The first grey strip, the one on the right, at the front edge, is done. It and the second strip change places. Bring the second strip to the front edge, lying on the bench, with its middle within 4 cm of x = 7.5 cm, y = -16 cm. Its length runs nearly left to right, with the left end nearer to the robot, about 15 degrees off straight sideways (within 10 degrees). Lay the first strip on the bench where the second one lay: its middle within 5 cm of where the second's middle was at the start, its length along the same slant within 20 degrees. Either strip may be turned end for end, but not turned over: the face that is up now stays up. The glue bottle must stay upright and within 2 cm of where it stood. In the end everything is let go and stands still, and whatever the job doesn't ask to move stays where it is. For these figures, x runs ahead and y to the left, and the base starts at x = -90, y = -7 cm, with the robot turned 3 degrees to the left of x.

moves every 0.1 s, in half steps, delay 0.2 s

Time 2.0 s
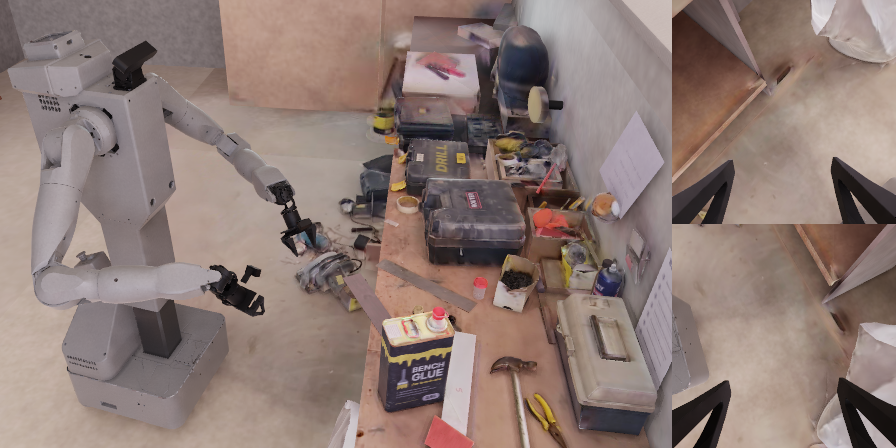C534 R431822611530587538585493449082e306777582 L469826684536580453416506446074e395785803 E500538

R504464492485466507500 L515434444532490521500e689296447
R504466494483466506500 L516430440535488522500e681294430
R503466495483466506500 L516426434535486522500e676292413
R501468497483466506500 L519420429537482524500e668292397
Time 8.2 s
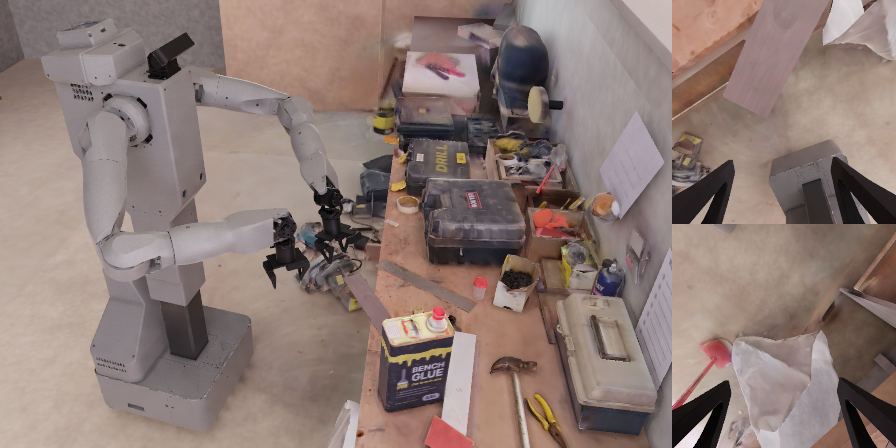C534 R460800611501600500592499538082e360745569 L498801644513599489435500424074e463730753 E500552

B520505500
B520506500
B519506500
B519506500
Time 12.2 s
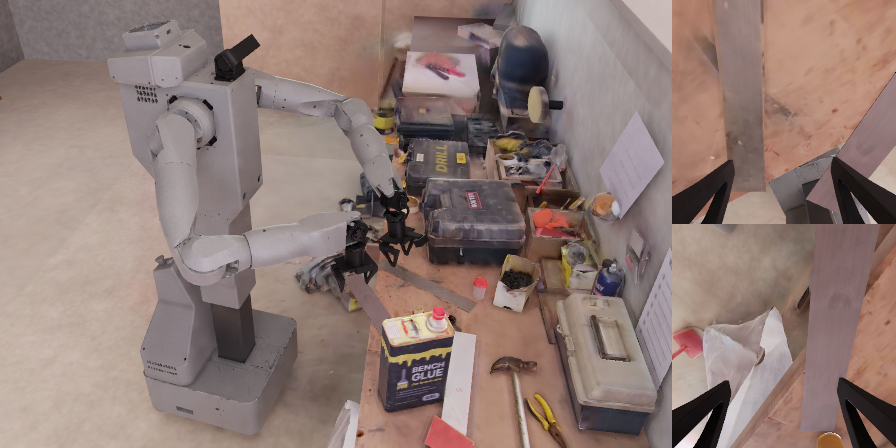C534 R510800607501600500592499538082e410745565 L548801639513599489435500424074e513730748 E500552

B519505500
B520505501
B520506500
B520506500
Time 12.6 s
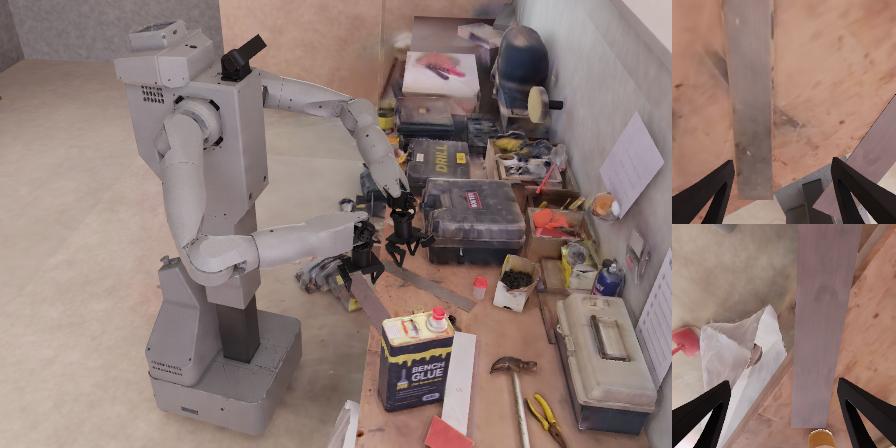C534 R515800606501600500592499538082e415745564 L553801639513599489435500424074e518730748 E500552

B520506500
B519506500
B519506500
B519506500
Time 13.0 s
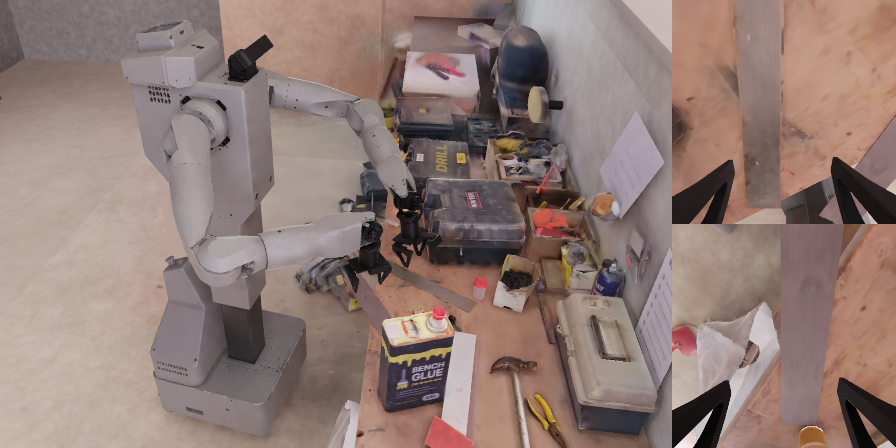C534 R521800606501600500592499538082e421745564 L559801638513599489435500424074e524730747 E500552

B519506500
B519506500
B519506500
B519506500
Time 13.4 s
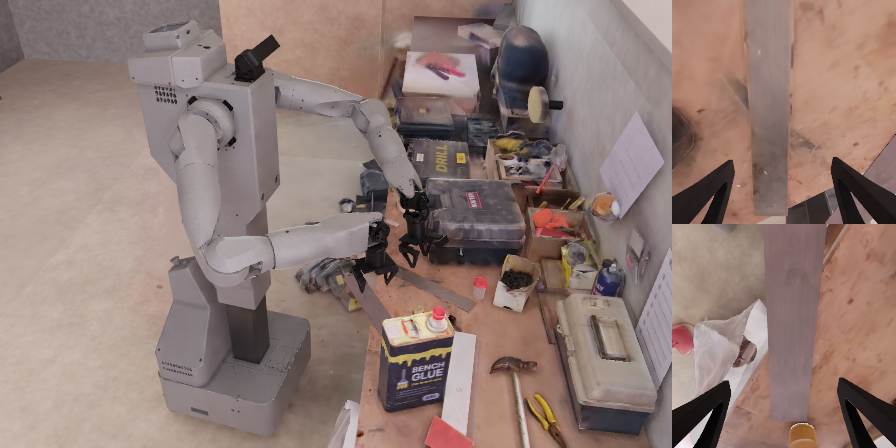C534 R526800605501600500592499538082e426745563 L564801638513599489435500424074e529730747 E500552

B520505500
B520505500
B515504500
B510504500
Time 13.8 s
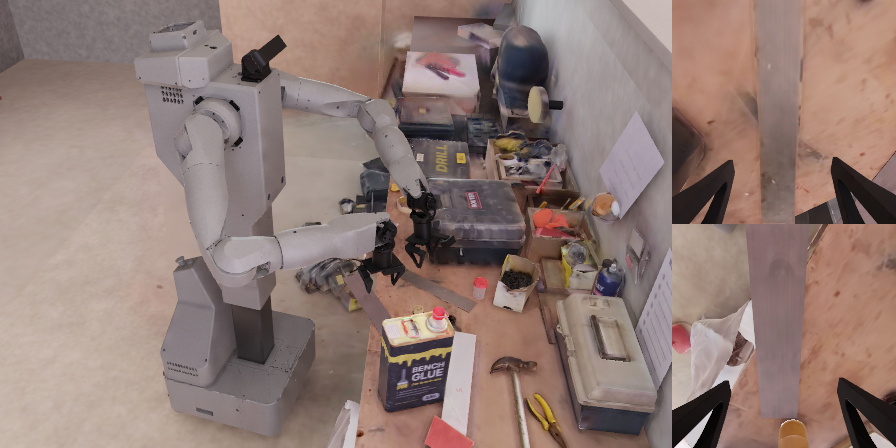C534 R530800605501600500592499538082e430745563 L568801637513599489435500424074e533730747 E500552

B505503500
hold
hold
hold
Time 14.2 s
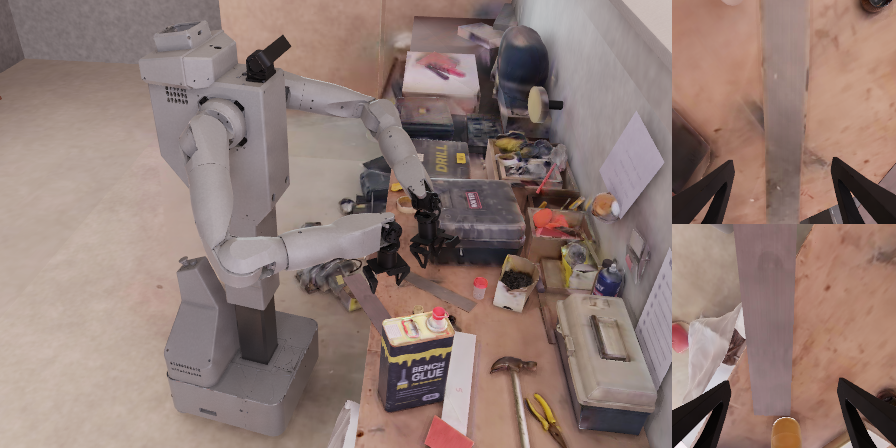C534 R533800605501600500592499538082e432745563 L571801637513599489435500424074e535730746 E500552

R491526497 L496526501500502500500
R482550497500502500500 L494550502
R477560495 L491562505502502499500
R476548497 L487548506e498504494
R487536500 L489534499e499500492
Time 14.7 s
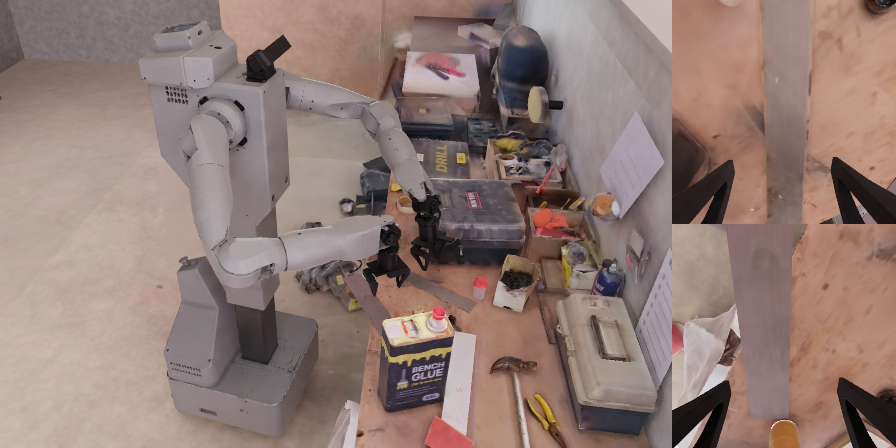C534 R532806604502600500593498537082e431746563 L572807638514598488435500424074e535732746 E500552

R496532499e501494497 L500518494499504498500
R497530499500502500500e504494499 L503512489
R499520496 L499522498
R501514497 L496524499
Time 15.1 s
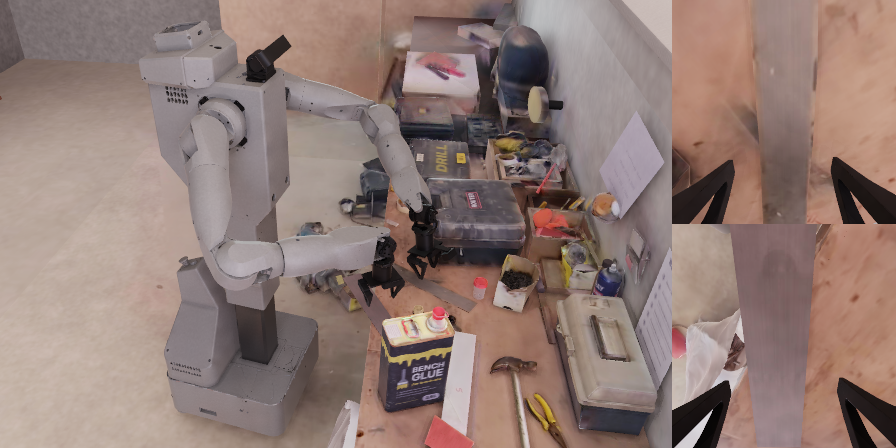C534 R529815604500600500593500538082e429747563 L571813638514598488434500425074e534734746 E500552

R500516500 L494522500
R499516503 L496516499
R497518503 L497514499
R497518503 L497516499
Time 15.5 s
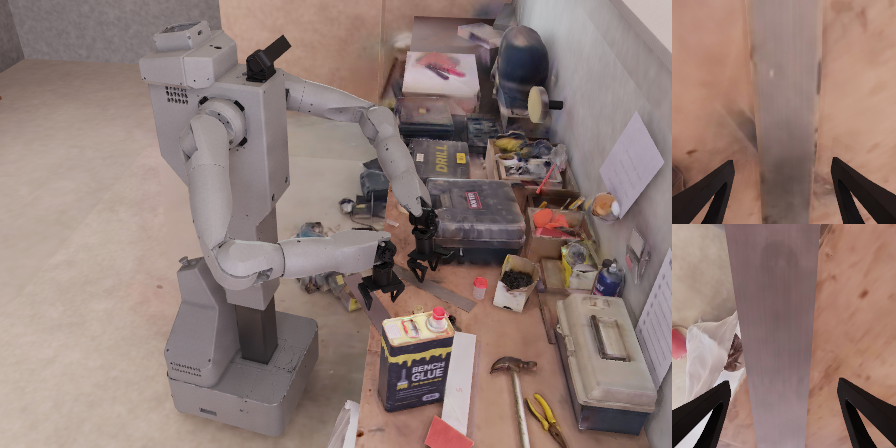C534 R530816603501600500593499536082e430747563 L570817638513598488433500425074e533736745 E500552

R497514505 L497514499
R498508507 L495508497
R497504505 L497502497e496510499
R499504504 Le496508499
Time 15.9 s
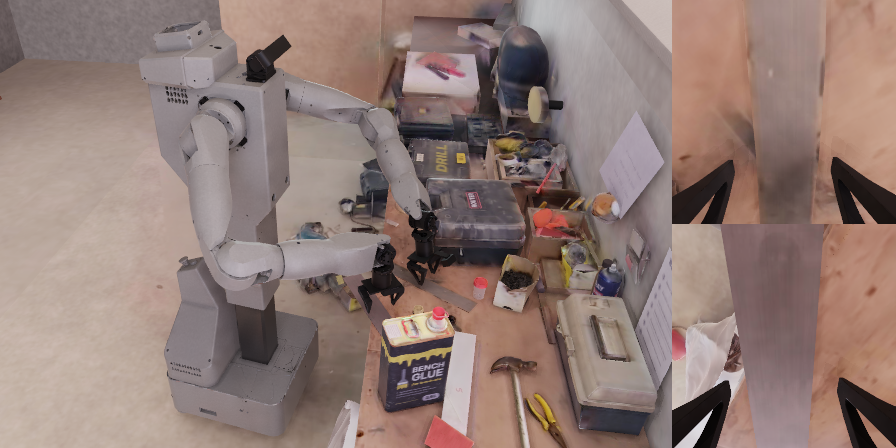C534 R529818603501600500593499536082e429747563 L570819638513598488434500425074e533737745 E500552

R499504504
R499502504 L497502503
hold
hold
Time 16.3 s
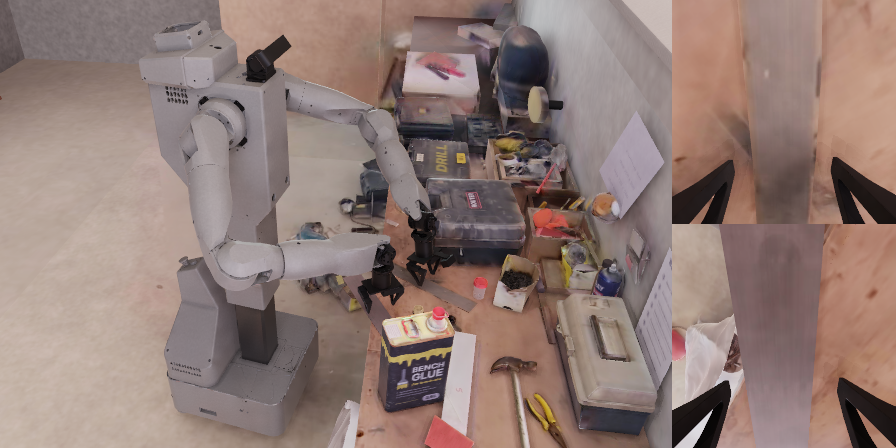C534 R529819603501600500593499536082e429748563 L570820638513598488433500425074e532738745 E500552

hold
hold
hold
hold
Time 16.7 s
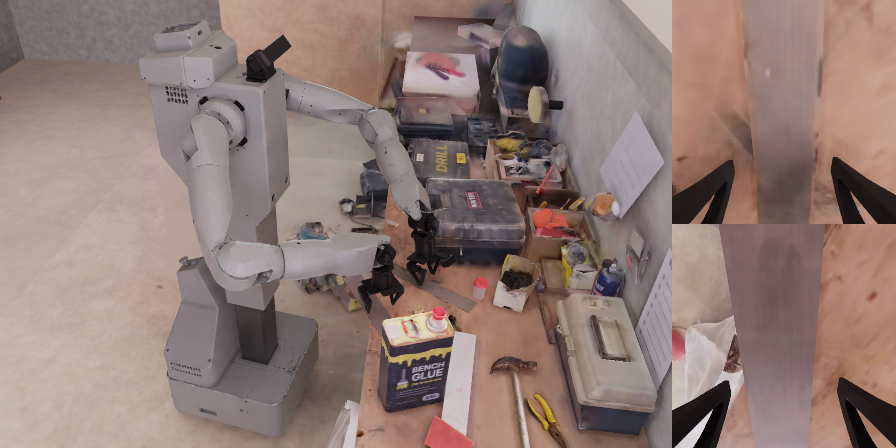C534 R529819603501600500593499536082e429748564 L570820638513598488433500425074e532739744 E500552

R498514501 L498510501
R496528499 L496520499
R494530500 L496522499
R494522500 L495520497
R500512500 L499514498
R502508499 L502510499
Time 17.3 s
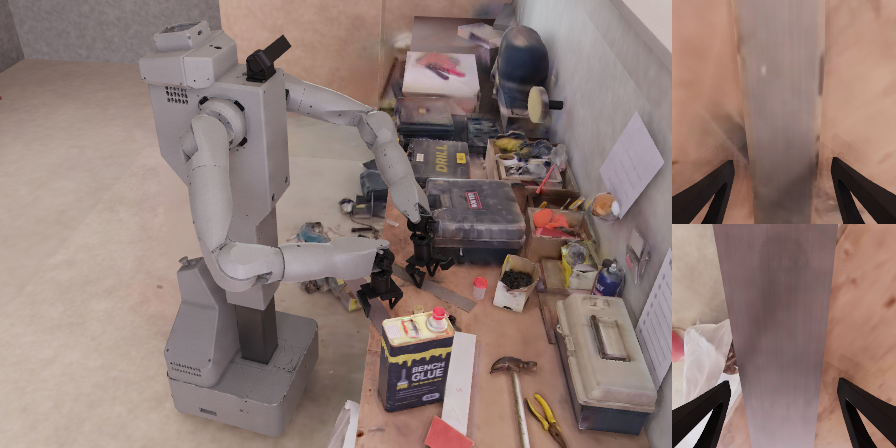C534 R528824603501600500593499536082e429749564 L569823638513598489433500426074e532740744 E500552

R502508499 L501510497
R500508500 L502512499
R500504500500500500460 L499508498500502500460
R500504500500500500460 L499506498500502500460
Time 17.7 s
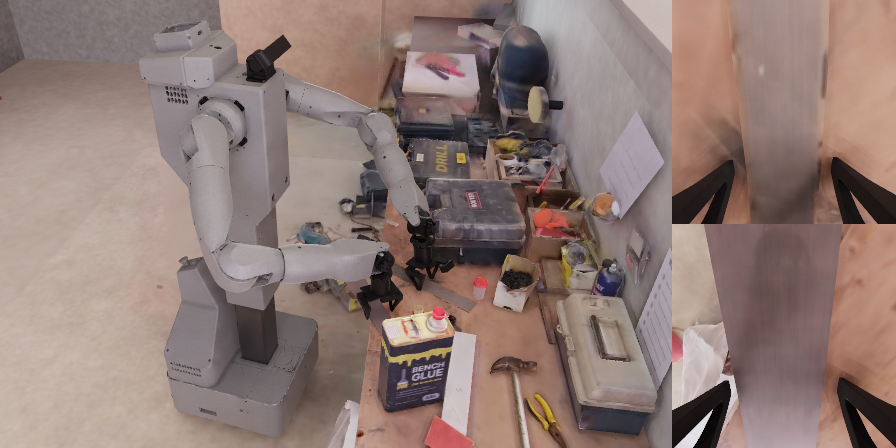C534 R529825603502600500593498536075e429750564 L569824638513598489433500426067e531741743 E500552

R496504499499500503460 L498506501500500500460e494510502
R497504499499500503460 L497506503500500500460e495510504
R497504499501500502460 L495508504501500502460
R498504501500500500460 L497506503501500502460
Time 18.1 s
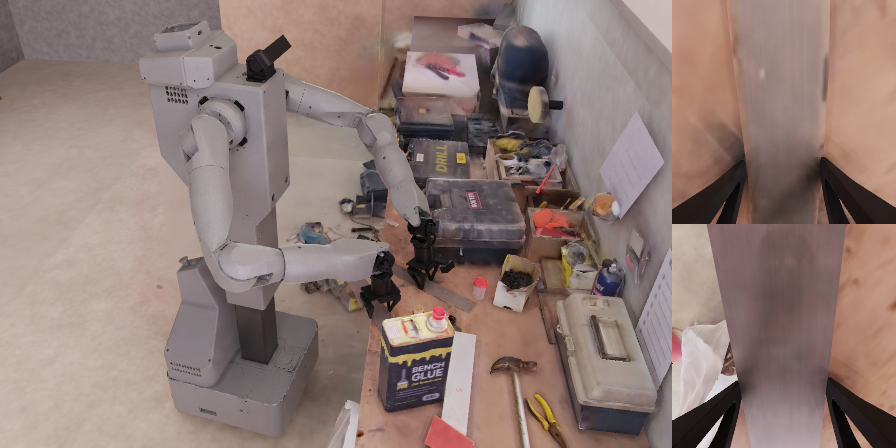C534 R529825603501600500593499536064e429750565 L570824637514598488433501426056e531741743 E500552

R496492508 L491488497
R494478515 L485468494
R496462512 L489440493
R500446506 L497418490
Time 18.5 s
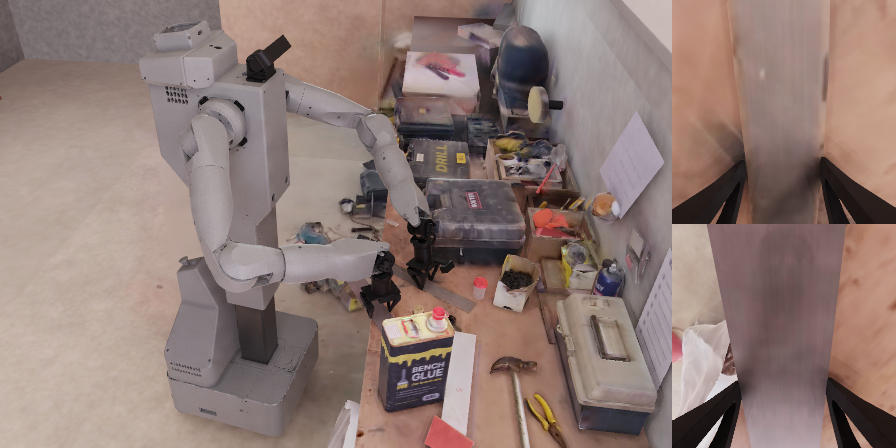C534 R528824605500600500593500537064e429750564 L567823637512599490432501426056e532740744 E500552

R504446499 L515410495
R506448492 L518416498
R508462491 L511452501e515462506
R504478494 L506478498e509474501
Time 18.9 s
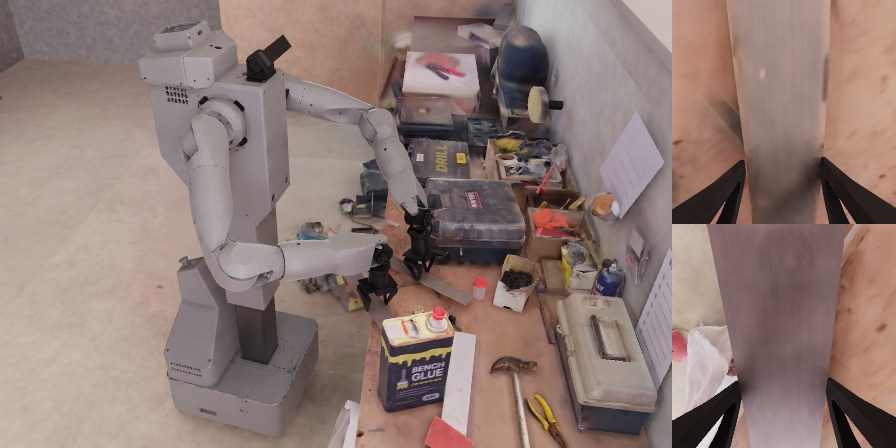C534 R527819607499600500593501537064e429749564 L567811636513599489433501426056e533736745 E500552

R501486497 L506490498
R501488497 L503488495
R501490497 L503488495
R503492497 L503488495
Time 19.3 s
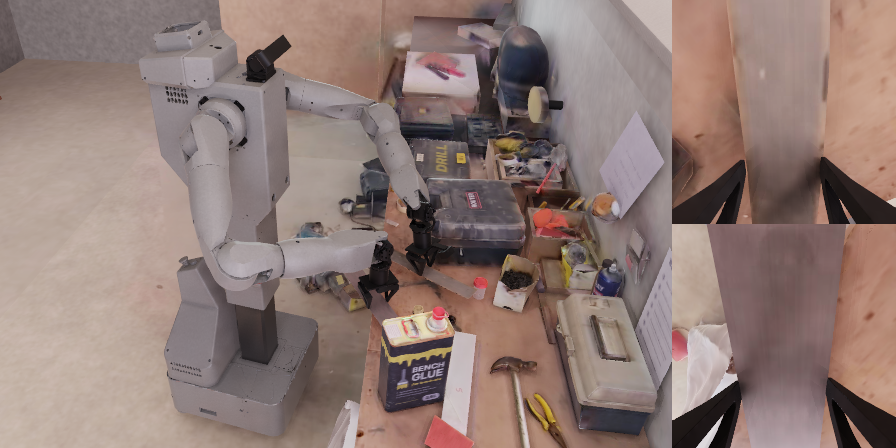C534 R527817607500600500593500537064e429748563 L568810638513599490432502426056e535733745 E500552

R503492497 L503490495
R502496499 L501494497
hold
hold
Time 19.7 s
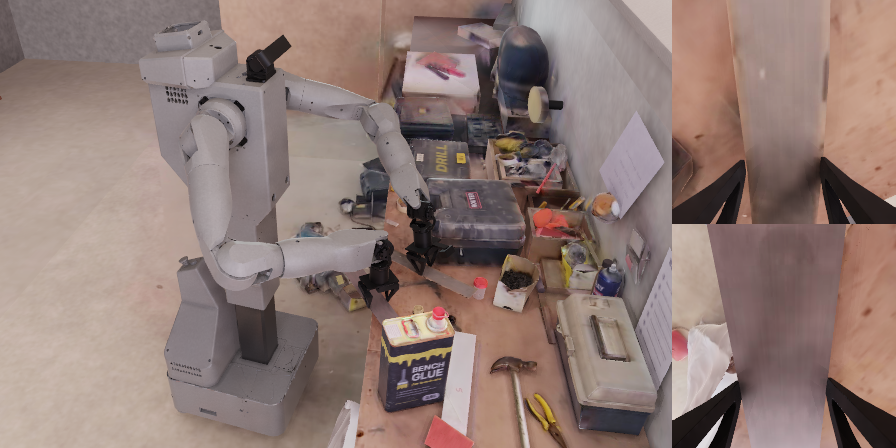C534 R528817606500600500593500537064e430748563 L568809637513599489432501426056e535733747 E500552

hold
R509498522 L487498517500508500490
R520498542500496500490 L474498536500516500490
R530498560500492500490 L467500559500522500490
R538498570502490499490 L474502574501522497490e509474577
R536498566500490500490 L477502577501520497490e509470577
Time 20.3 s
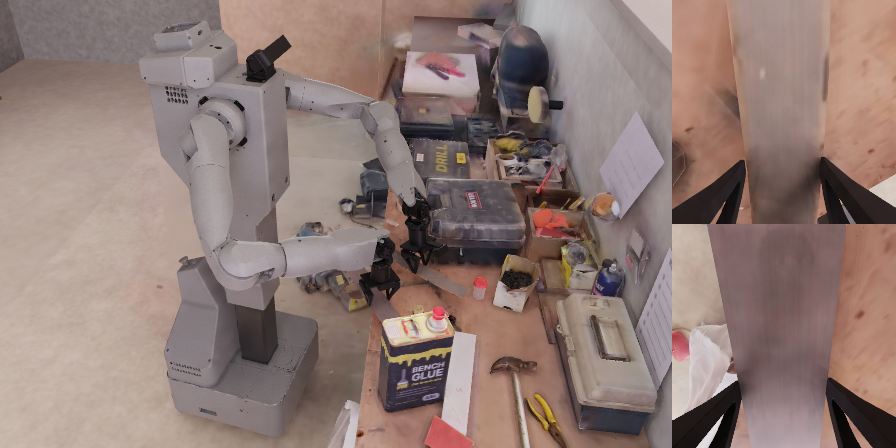C534 R531815612500600500592500538064e434749566 L561809642510598486424499435056e535731754 E500552

R532502553500488500490 L483494577501520497490
R532500546499486498490 L483488571499518498490
R532500540499486498490e544490517 L483494575502518499490
R532500534500484500490e543486515 L484500579502516499490
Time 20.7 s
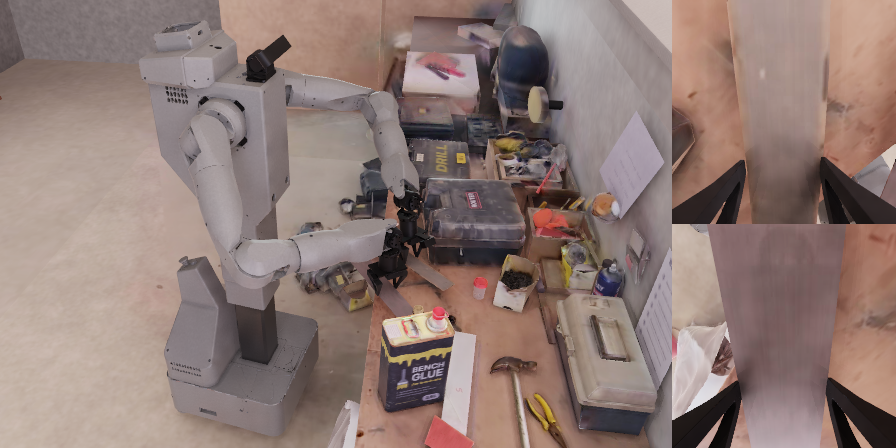C534 R537815621500600501590500544064e441751570 L556809654510598485417499444056e536728766 E500552

R537494528499482498490 L489498582502514499490
R536494526499484498490 L492492578501514497490
R533496523500482500490 L500490578501512497490
R533498518502482499490 L500490578499512498490
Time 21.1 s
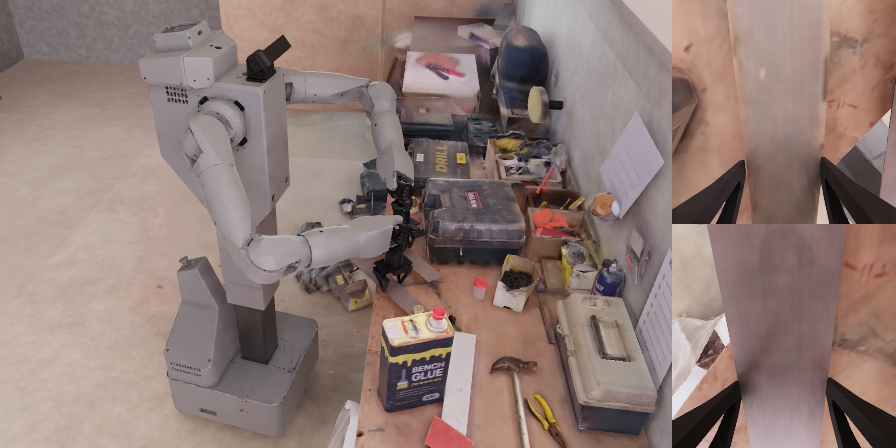C534 R543815627500600500584500555064e449750573 L552810671507599484411499455056e535723782 E500552

R530500515499482498490 L500492578499512498490
R533500512499484498490e533482512 L502494582501512497490
R535500512500484500490e536480513 L502496582501512497490
R540494508500484500490 L502494577501512497490
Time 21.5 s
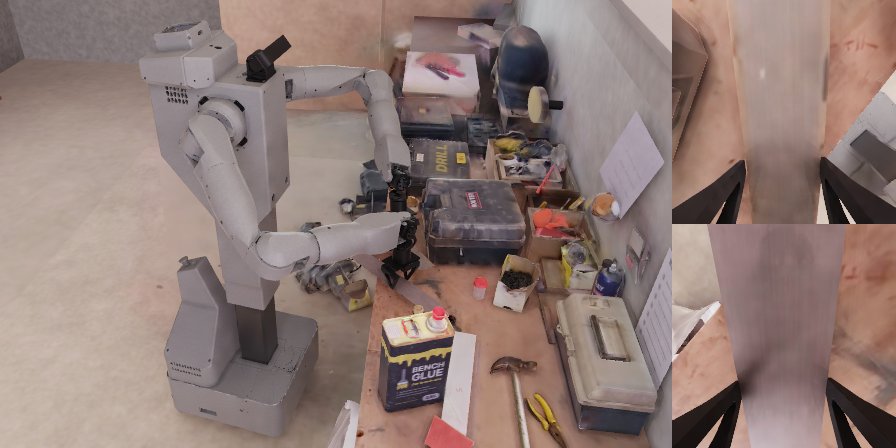C534 R548817629499600499577501564064e455749577 L551809685506598482407499464056e531717795 E500552

R545492510501486497490 L502496582504514501490
R548498512501488497490e535470537 L500500584505518503490e464478562
R548496512500490500490e538472538 L498498585507518502490e463478561
R555502520500498500490 L497500579506522500490
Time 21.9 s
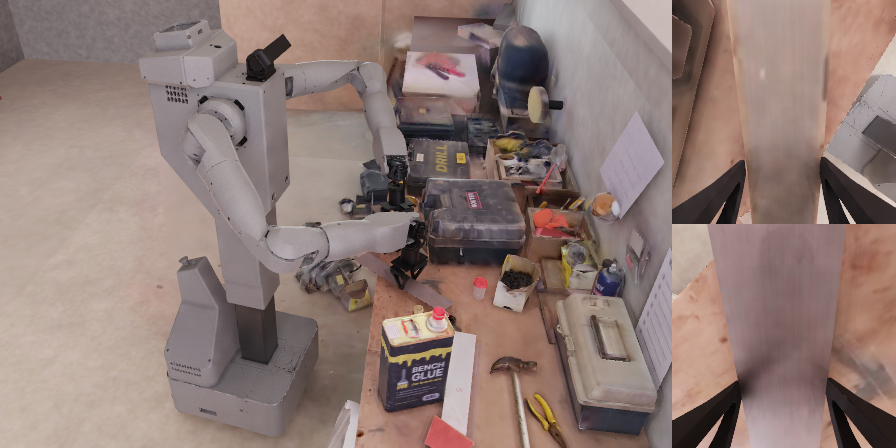C534 R557816629500600500571500570064e461746581 L551810699504598480403499476056e525715807 E500552

R563510526500504500490 L496506571506526498490
R550512525 L498508551504520499490
R539514529500504500490 L492512532501516502490
R536514526499508498490 L492512520501518502490e484516516
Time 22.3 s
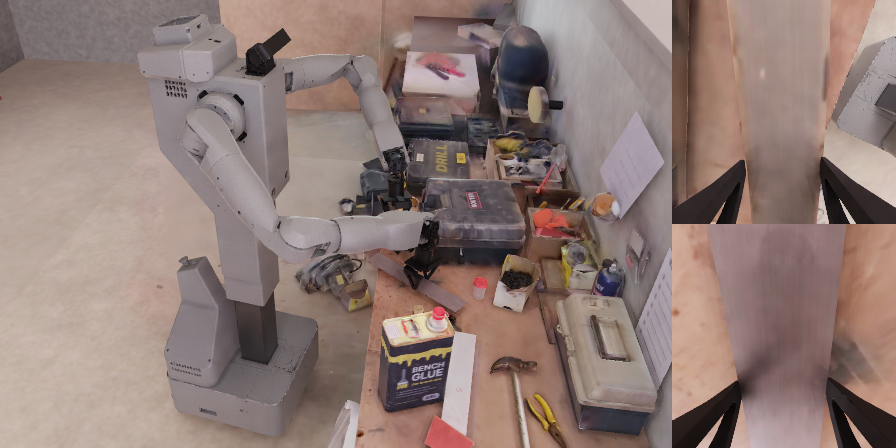C534 R566818631499600500572501569064e468744588 L551810711503598483401501490056e521714815 E500552

R533516517499510498490 L497512518501516497490e485518513
R527512518500508500490 L494514515500512500490
R521510518500506500490 L490516520503508501490
R513508515 L499504511502506499490e487518511
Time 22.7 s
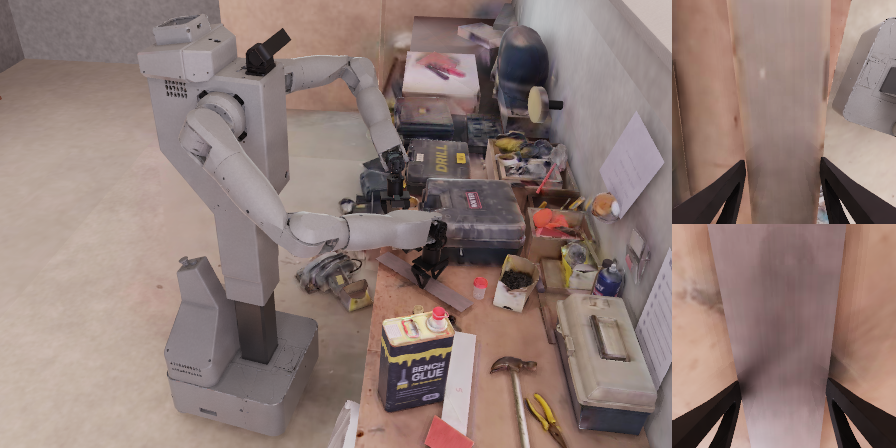C534 R572821635499600500577501564064e473746595 L548813713499598482400499502056e518717818 E500552

R506510511 L505494503e484526509
R502514506 L501500504
R501516502 L486518515
R501516502 L491512511
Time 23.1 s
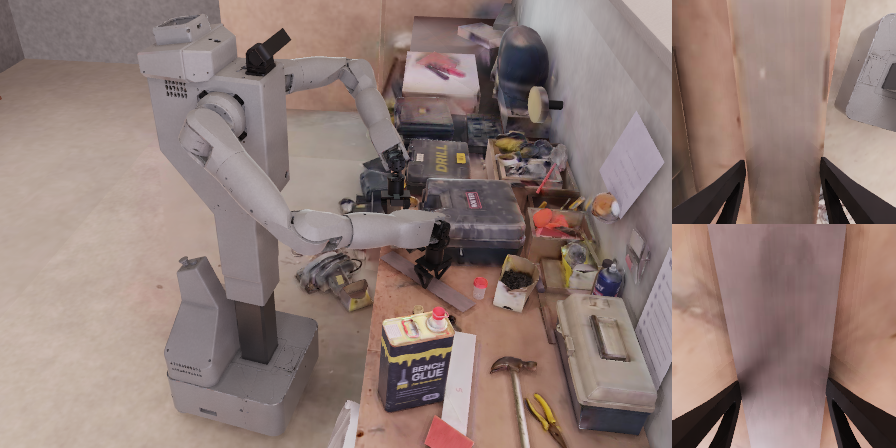C534 R574822636500600500577500563064e475746597 L550811712501598481400502504056e517719819 E500552

R499516504 L501498504e485526507
R498512507 L504494501e485526507
R496510508 L499504504e487518506
R498506507 L483516512
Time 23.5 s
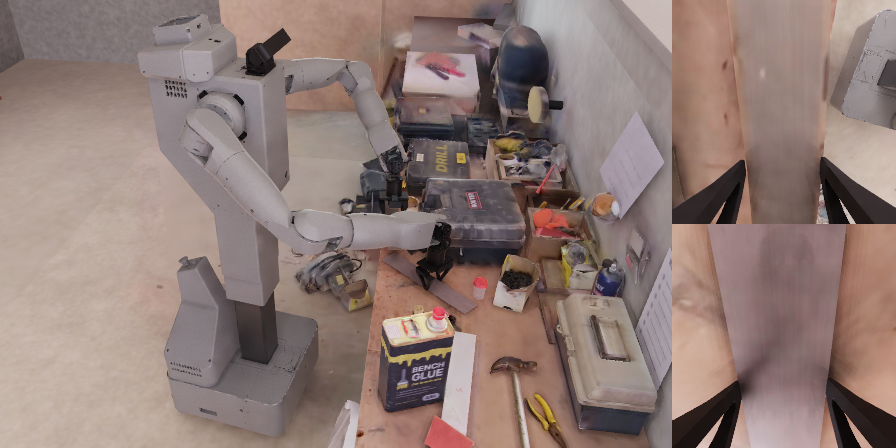C534 R574823635500600500578500563064e475746598 L550811713501598481400502505056e515721820 E500552

R499504504 L496500501
R497502505 L511486494
L509488495
hold
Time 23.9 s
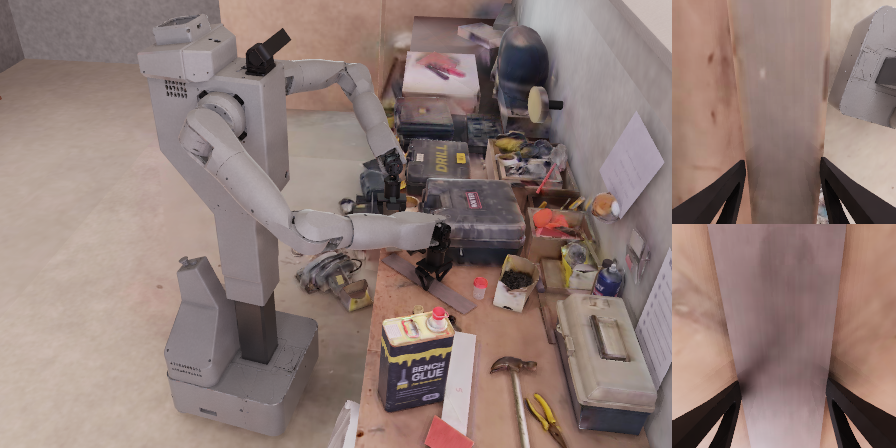C534 R574824636500600500577500564064e475747598 L548813713499598482400500504056e514723820 E500552

L497502503
hold
hold
L502496499
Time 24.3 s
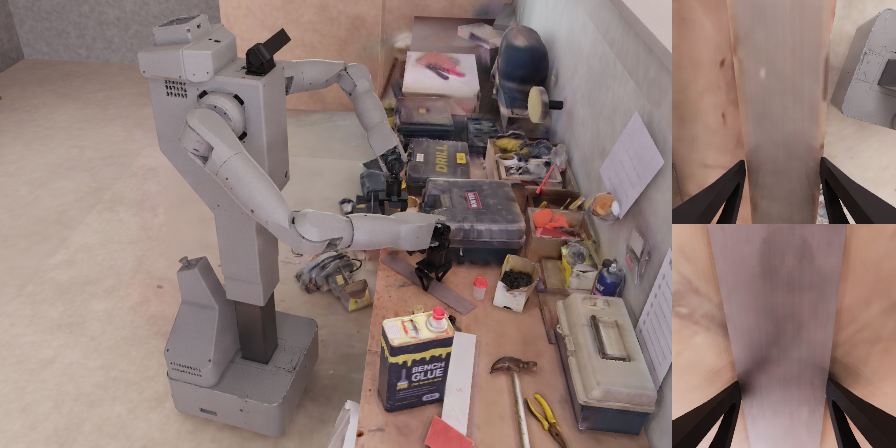C534 R574824636500600500577500564064e475747598 L548813714499598482400500504056e514723820 E500552

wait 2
R499498498500502500514
R500498500500500500514
R500498500500500500513
hold
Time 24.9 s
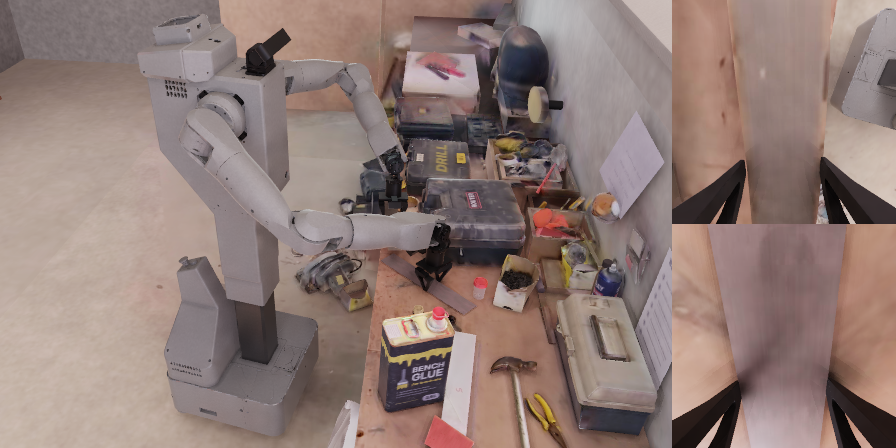C534 R574824636500600500577500563075e475747598 L548813714499598482400500504056e514723820 E500552

hold
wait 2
R502478499
R501456497502502499500
R484448484500506500500 L497498478
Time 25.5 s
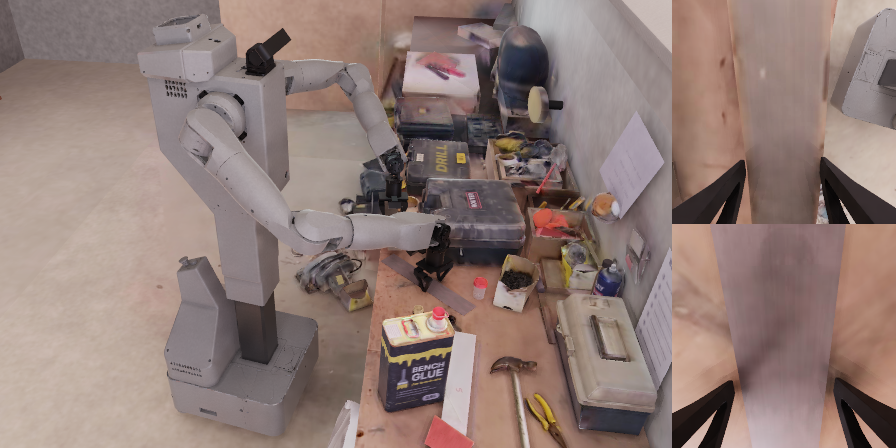C534 R574824637500600500577500564076e474746597 L548813714499598482400500504056e515723819 E500552

R467450464500512500500 L494498456e515516470
R457452445500516500500 L489498434e534500451
R449458441500516500500 L484498423
R447460441498516501500 L487490422
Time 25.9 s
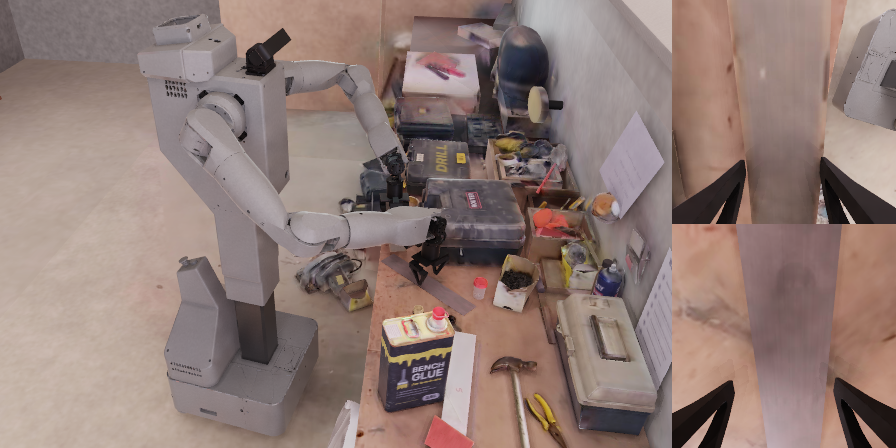C534 R567815634500600501581499559076e469744590 L546815708499599483400499503056e518723814 E500552

R445466448498516501500 L506478416496504495490
R442472451500516500500 L504480417497504497490
R440478450501516502500 L492492423
R435484443501518502500 L484498425
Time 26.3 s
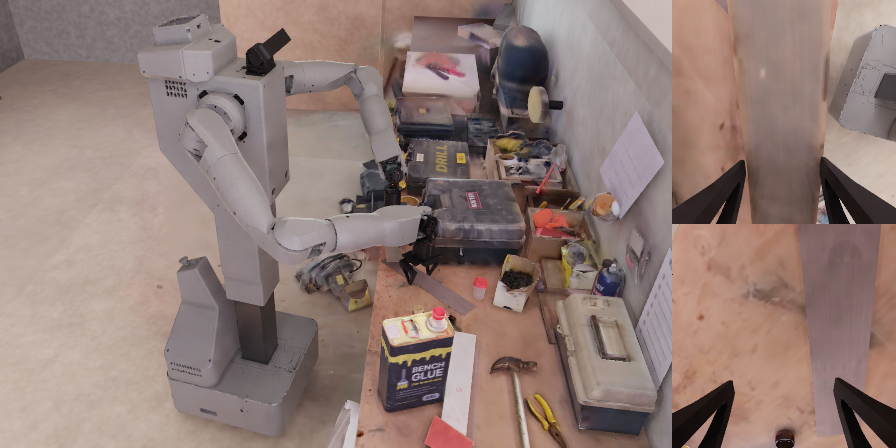C534 R559809626501600500586499551076e461742580 L547812694500598482400501504056e526720803 E500552

R437488443500518500500 L489494420499504498490
R436492445500516500500e437476449 L493492420
R436498445501516502500e439474455 L490490419
R438496445499518503500 L489494421500504500490
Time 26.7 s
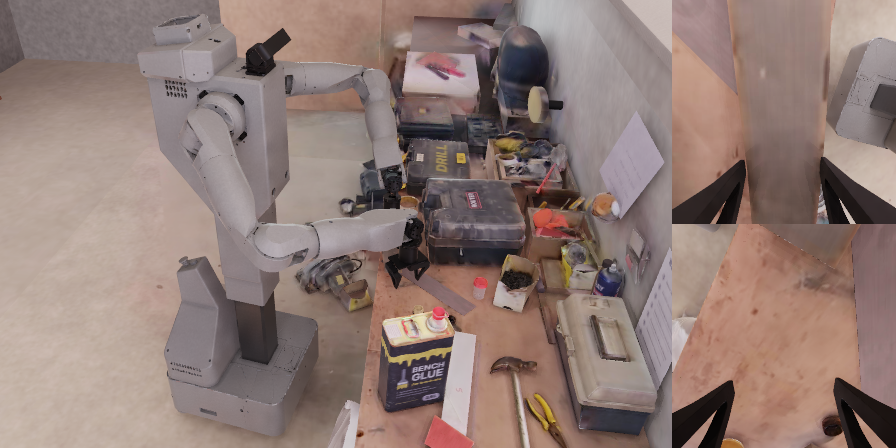C534 R546807615501600501592499540076e448740570 L543813679499598482400500505056e532718788 E500552

R440494446498518501500 L486496425
R439494448500518500500 L486498425
R437498447502518499500 L486496425502502499490
R436500445501518502500 L487496427
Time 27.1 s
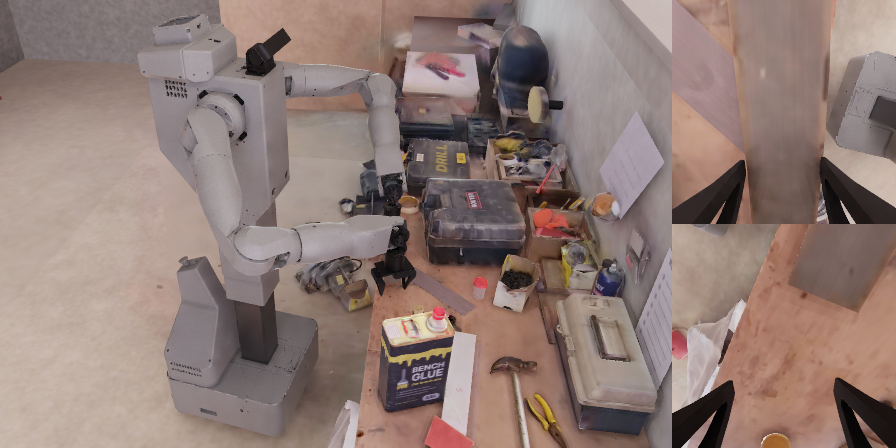C534 R534807606501600500596499529076e436736563 L541813664498598481400499507056e536718775 E500552

R435498443499518503500 L488496424503504497490
R436496447500516500500 L486498425
R438496451500516500500 L486500425
R436498445501518502500 L484500425504502501490
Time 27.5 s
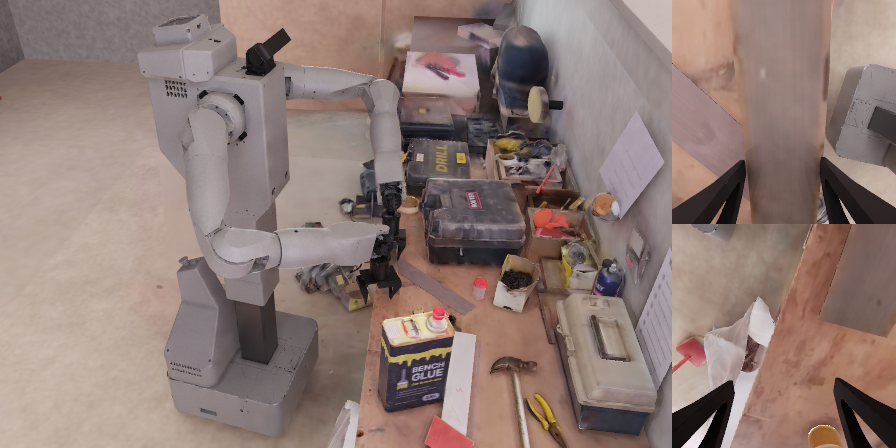C534 R524807598501600500598499520076e425733558 L540813652499598481400500509056e537719763 E500552

R436498447500518500500 L487502427
R436496447500518500500 L485504429
R435496448499518503500 L483506428504502499490
R436496447498518501500 L482508426
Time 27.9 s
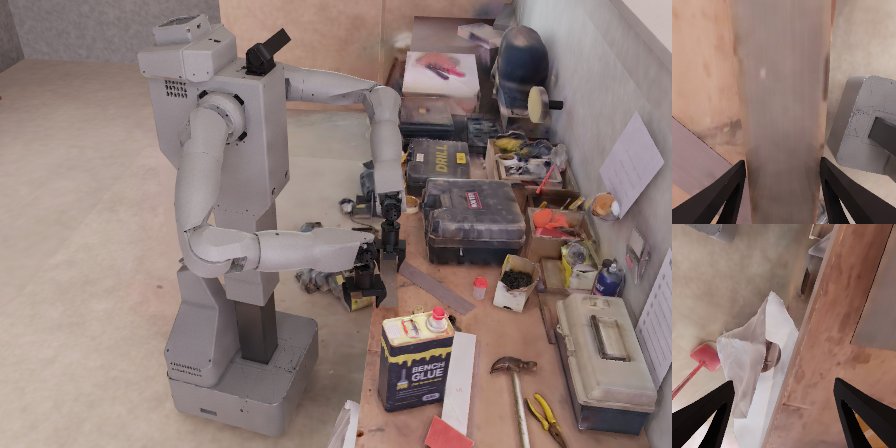C534 R511807587500600500600500507076e411728553 L538814636499598481400501510056e537720747 E500552

R437496449500518500500 L480510426
R435496448501518502500 L478512427
R434496446501518502500 L480514426504502501490
R436494447500518500500 L482514426
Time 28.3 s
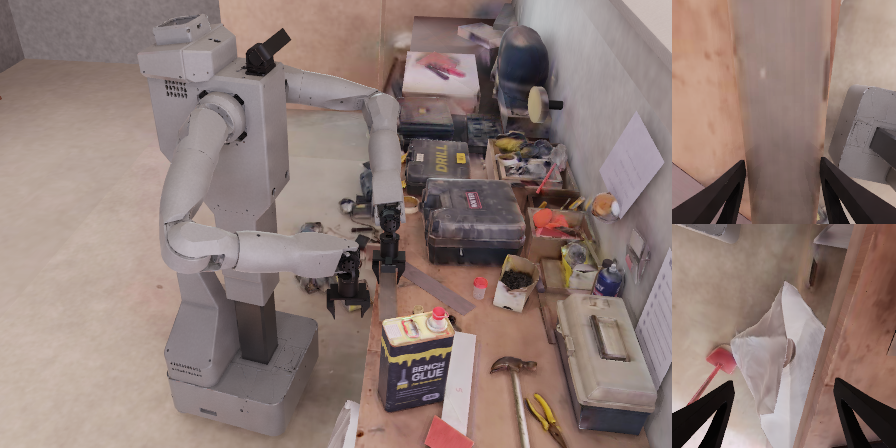C534 R499808578500600500600500495076e399722551 L536816623499598481401501510056e534721734 E500552

R442494452498516501500 L483514430
R450496457498514501500 L483514440
R460496469500510500500 L487512454
R467496475500508500500 L490510463
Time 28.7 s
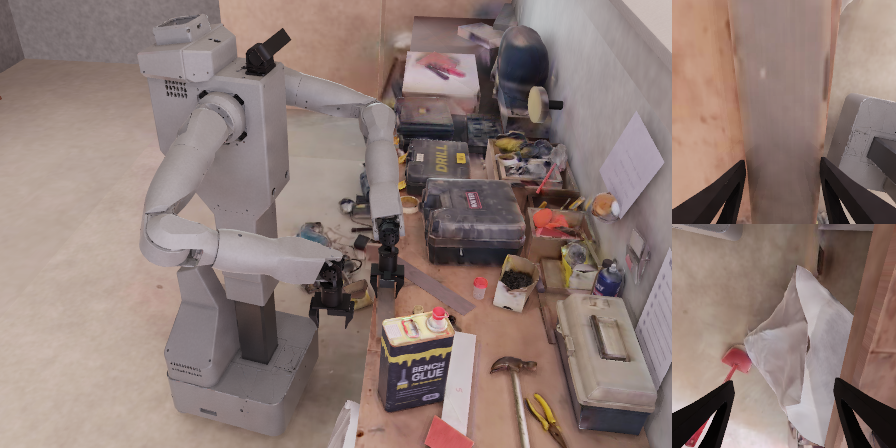C534 R490807570500600500599500486076e390717550 L534818611499598481401501511056e530724723 E500552

R472496480501508502500 L493508471
R478496484501506502500 L494506477
R486496490 L493502485
R494496494 L498506494
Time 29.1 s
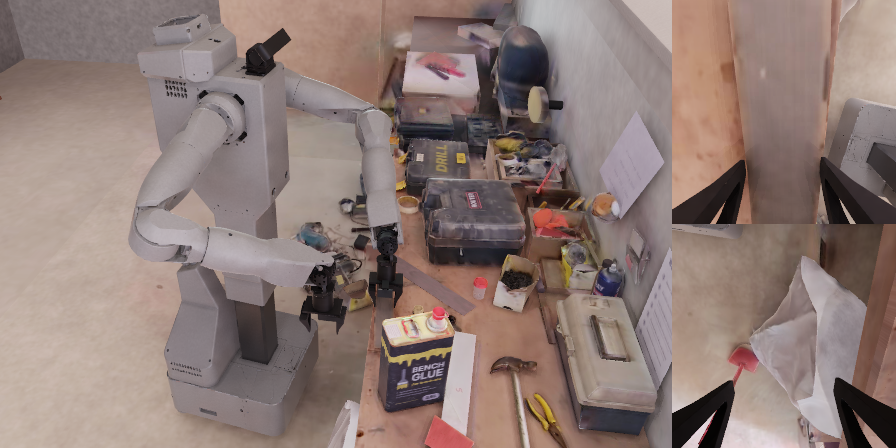C534 R485807566500600500598500481076e386714550 L533820605499598482401501511056e527726716 E500552

R497496499 L497512499
R498496501 L498516501
R498496501 L496518501
R500496500 L496516499
